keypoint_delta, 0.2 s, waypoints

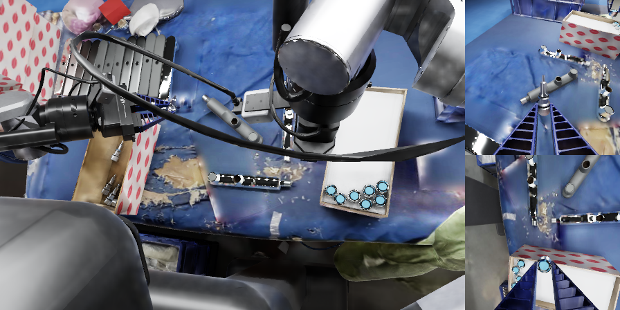R -29 546 142, -25 96 -15, 10 18 98, 22. L -321 591 254, 85 47 22, 28 -6 -96, 19. Camera 707, -28 93 22, 96 29 0

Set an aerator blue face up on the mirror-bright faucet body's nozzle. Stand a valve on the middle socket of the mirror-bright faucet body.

R449532530493504527493496484 L500500500495501518505499482
